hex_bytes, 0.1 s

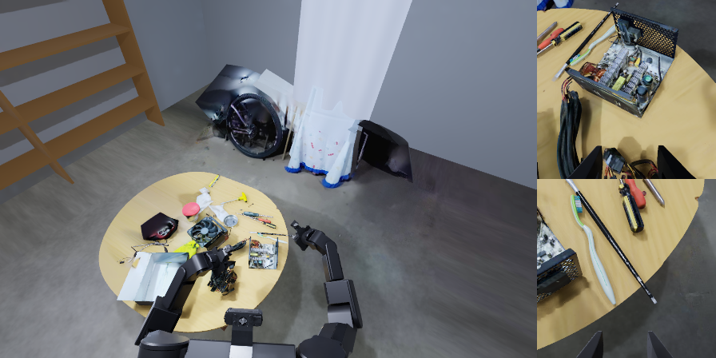R 154 1089 645, -44 73 52, 63 -16 76, 27. L -140 1017 491, 61 65 46, 48 15 -86, 34. Camera 1214, 1 73 69, 100 -2 0

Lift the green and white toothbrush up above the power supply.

80681986A89C7A4772B9C85F86C82A734797901AAA
